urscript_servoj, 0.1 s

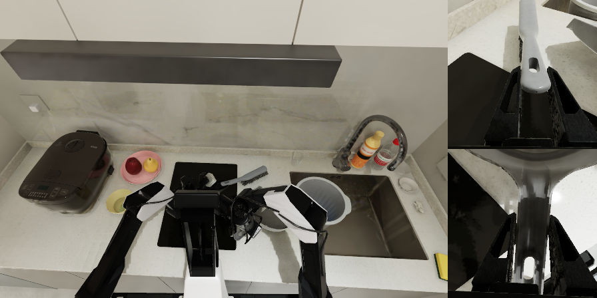R joints 53 105 -69 46 -31 99, 242 -153 127, 19 -23 -96, -72 -69 3, 26. L joints -35 137 -70 -65 -23 17, 441 -61 102, 49 -85 -19, -87 -49 0, 21. Camera -80 -65 989, 63 1 -77, 1 -100 0
servoj([0.9231, 1.8328, -1.2028, 0.8078, -0.5441, 1.7240]) # right
rq_move(188) # right
servoj([-0.6072, 2.3835, -1.2204, -1.1364, -0.4032, 0.3015]) # left
rq_move(201) # left

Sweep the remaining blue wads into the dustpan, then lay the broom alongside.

servoj([0.9201, 1.9093, -1.2185, 0.7505, -0.5658, 1.7602]) # right
rq_move(255) # right
servoj([-0.6043, 2.4097, -1.2264, -1.1503, -0.4109, 0.2981]) # left
rq_move(255) # left
